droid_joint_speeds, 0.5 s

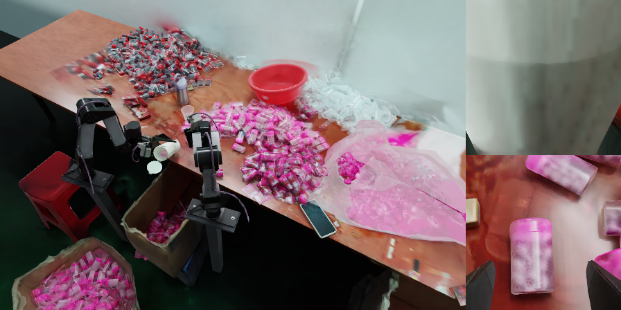R joints 26 89 28 39 -21 -9, 328 -90 81, 62 71 -33, 76 -66 1, 55. L joints -39 114 24 82 49 59, 237 -17 66, 3 -100 -9, -60 5 -80, 63. Camera -550 -580 1155, 60 19 -78, 31 -95 0

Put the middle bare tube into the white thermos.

[-0.01, 0.01, 0.00, 0.01, -0.01, 0.01, 0.35, 0.00, 0.00, 0.00, 0.00, 0.00, 0.00, 0.74]
